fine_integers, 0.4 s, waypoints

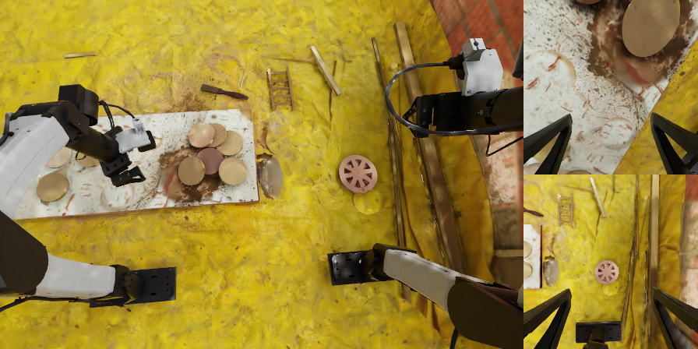R 275 -360 314, 46 -2 -89, 0 -100 2, 98. L 312 298 88, 2 -19 -98, -90 -42 6, 97. Camera 59 -8 719, 30 -5 -95, -8 -100 2
27548,-35985,31394,30337,95,7336,9820,31152,29758,8808,25285,-15950,1756,9741

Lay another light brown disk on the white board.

27539,-35980,31400,30337,93,7336,9820,29244,18010,6752,24229,-16352,4343,9815
